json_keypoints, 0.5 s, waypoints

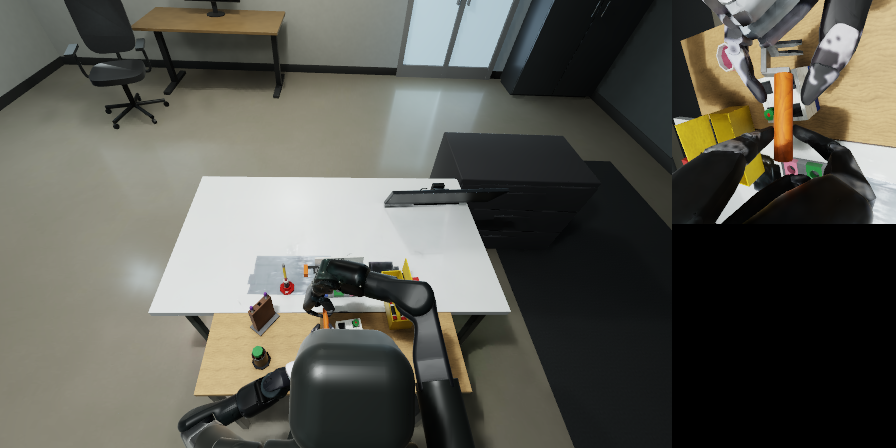R 400 58 196, -7 -50 -86, 8 86 -51, 15, tips 5 101 175, 6 137 191, -8 97 125, -27 96 127, -46 98 126. L 367 62 197, 96 -15 -23, -6 -93 35, 29, tips 37 97 157, 40 150 167, 38 104 106, 57 107 99, 74 111 95. Camera -47 37 1144, 66 0 -75, 3 -100 3
{"right": {"points": [409.2, 118.6, 299.6, 398.9, 43.1, 205.2, 401.7, 72.9, 187.5], "thumb": [5.2, 101.3, 174.6], "index": [6.5, 136.9, 190.7], "middle": [-7.5, 96.7, 125.4], "ring": [-27.0, 96.2, 126.8], "little": [-46.2, 98.4, 125.6]}, "left": {"points": [251.6, 79.9, 224.1, 365.4, 38.9, 205.2, 368.5, 84.4, 187.9], "thumb": [36.6, 97.3, 156.8], "index": [39.5, 149.8, 166.6], "middle": [38.5, 104.0, 105.5], "ring": [57.4, 106.6, 99.3], "little": [73.6, 110.8, 94.7]}}

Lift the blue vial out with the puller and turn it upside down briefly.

{"right": {"points": [407.2, 57.1, 298.0, 414.6, -9.3, 197.9, 415.4, 8.2, 188.3], "index": [6.5, 136.7, 190.6]}, "left": {"points": [211.5, 104.2, 254.4, 322.8, 53.6, 235.8, 328.9, 109.8, 215.7], "thumb": [36.6, 96.4, 157.0], "index": [39.6, 151.2, 166.9]}}
